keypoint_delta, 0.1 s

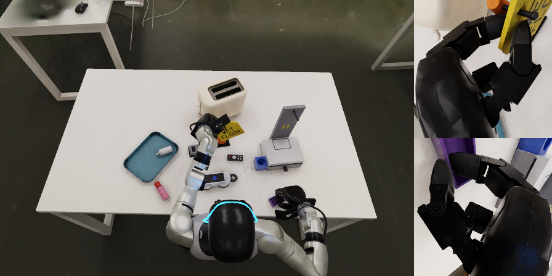R 311 1032 274, -16 98 -8, -39 1 92, 2, tips 7 82 126, 6 91 123, -40 45 61. L 61 893 555, 72 69 4, 17 -13 -98, 5, tips 0 -82 127, 0 -90 129, -41 -42 56. Camera 1046, 0 87 50, 100 0 0

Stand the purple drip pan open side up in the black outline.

R500501500497500505501500497t500500500i500500500 L500500500499500504501499495t500500500i500499500
